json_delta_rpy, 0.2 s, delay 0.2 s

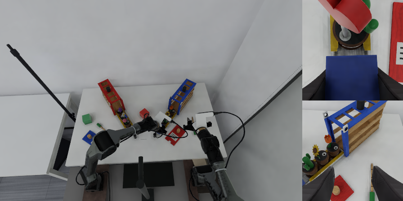R 253 -270 227, 82 7 -56, 9 -100 0, 45. L 290 -87 60, 31 -26 -91, -63 -78 1, 45. Camera -150 -37 1032, 56 -1 -83, -4 -100 -2

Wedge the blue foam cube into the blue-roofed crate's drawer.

{"left": {"position": {"x": 2.6, "y": -0.5, "z": -6.2}, "rotation": {"roll": 0.3, "pitch": 0.2, "yaw": 0.1}, "grip": 0.50}}
